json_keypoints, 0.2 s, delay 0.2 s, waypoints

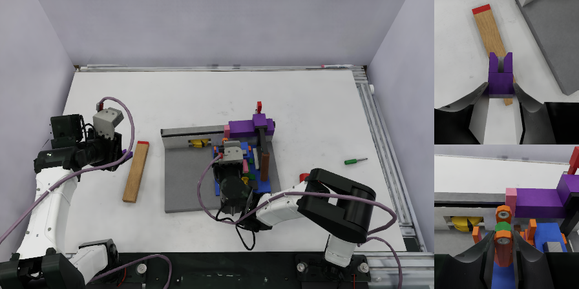R 301 -16 146, 100 7 -1, 7 -100 3, 20. L 273 287 167, 62 -34 -71, -42 -90 7, 28. Camera -168 9 954, 52 0 -86, -1 -100 0
{"right": {"points": [181.1, -25.0, 147.9, 299.3, 3.5, 145.7, 302.2, -36.1, 146.9]}, "left": {"points": [198.9, 327.8, 252.4, 262.9, 265.2, 169.0, 283.0, 308.4, 165.7]}}

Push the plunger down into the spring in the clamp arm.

{"right": {"points": [181.1, -24.6, 147.2, 300.1, -6.3, 146.1, 301.5, -26.3, 146.5]}, "left": {"points": [220.9, 295.7, 210.7, 277.6, 211.8, 145.5, 292.1, 225.4, 143.6]}}
